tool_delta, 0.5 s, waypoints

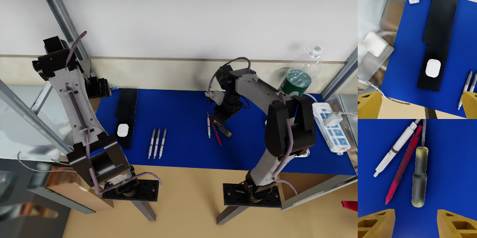R 186 726 475, 0 100 4, 75 -2 66, 38. L -300 549 454, -8 91 40, 98 0 21, 76. Camera 828, 0 84 54, 100 1 0

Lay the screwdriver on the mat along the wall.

R501501530502496507499 L500500500500500500501
